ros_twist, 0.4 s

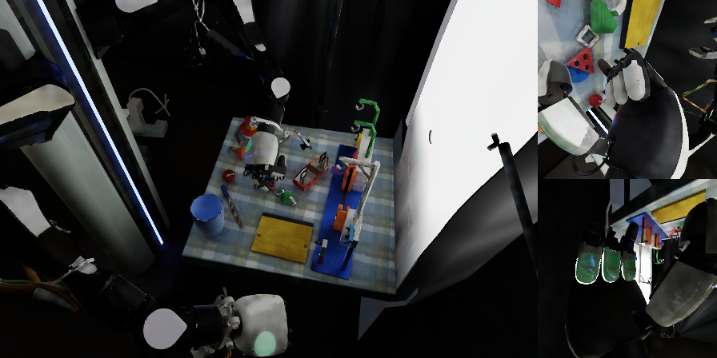R 425 -372 124, -20 73 -65, -98 -13 17, 66, tips 47 123 71, 58 37 85, 27 85 -4, 45 78 -12, 57 81 -32. L 384 16 30, -18 2 -98, -16 -99 1, 46, tips 36 -109 74, 40 -41 82, 18 -76 6, 34 -76 -8, 48 -75 -21. Camera 505 -573 815, -13 59 -79, 98 21 0

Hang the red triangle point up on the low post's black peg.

right_twist: {linear: {x: 0.008, y: -0.012, z: 0.006}, angular: {x: -0.02, y: -0.03, z: 0.00}}
right_gripper: {position: 0.071}
right_thumb: {thumb_x: 0.000, thumb_y: 0.000, thumb_z: 0.000}
right_index: {index_x: 0.000, index_y: 0.000, index_z: 0.000}
right_middle: {middle_x: 0.000, middle_y: 0.000, middle_z: 0.000}
right_ring: {ring_x: 0.000, ring_y: 0.000, ring_z: 0.000}
right_little: {little_x: 0.000, little_y: 0.000, little_z: 0.000}
left_twist: {linear: {x: -0.003, y: 0.002, z: -0.002}, angular: {x: -0.01, y: -0.01, z: 0.02}}
left_gripper: {position: 0.052}
left_thumb: {thumb_x: 0.000, thumb_y: 0.000, thumb_z: 0.000}
left_index: {index_x: 0.000, index_y: 0.000, index_z: 0.000}
left_middle: {middle_x: 0.000, middle_y: 0.000, middle_z: 0.000}
left_ring: {ring_x: 0.000, ring_y: 0.000, ring_z: 0.000}
left_little: {little_x: 0.000, little_y: 0.000, little_z: 0.000}
